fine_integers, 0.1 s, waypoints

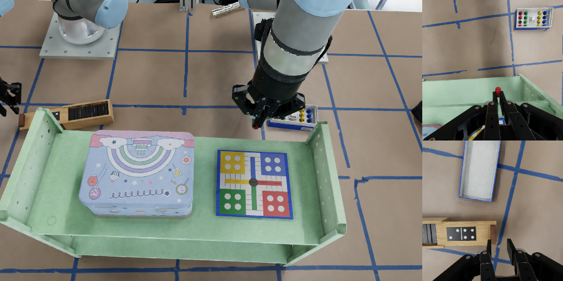R 398 -470 89, 0 1 -100, 21 -98 0, 30. L 559 156 304, -1 -7 -100, 10 99 -7, 9. Camera 889 38 807, -49 5 -87, 1 100 5
39797,-46981,8901,-31185,-3365,-26,2952,55910,15578,30364,-1527,-31258,1123,867

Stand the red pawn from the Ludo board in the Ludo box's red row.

39804,-46963,8912,-31210,-3358,-88,2949,48829,19932,23594,-1544,-31365,1042,6
